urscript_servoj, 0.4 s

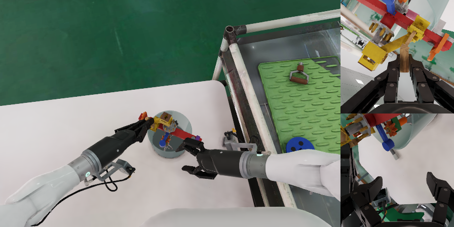R joints 109 -60 -156 67 -135 38 -114, 447 -33 188, 23 71 -66, -64 -41 -66, 70. L joints -66 47 82 -70 155 -12 20, 570 71 198, 67 -60 -43, 35 77 -53, 13. Camera 235 -3 1037, 40 1 -92, 2 -100 0
servoj([1.9061, -1.0485, -2.7171, 1.1717, -2.3573, 0.6680, -1.9904]) # right
rq_move(71) # right
servoj([-1.1518, 0.8241, 1.4333, -1.2278, 2.7139, -0.2057, 0.3472]) # left
rq_move(221) # left

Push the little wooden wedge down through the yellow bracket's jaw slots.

servoj([-1.1507, 0.8335, 1.4357, -1.2050, 2.7161, -0.2205, 0.3473]) # left
rq_move(255) # left
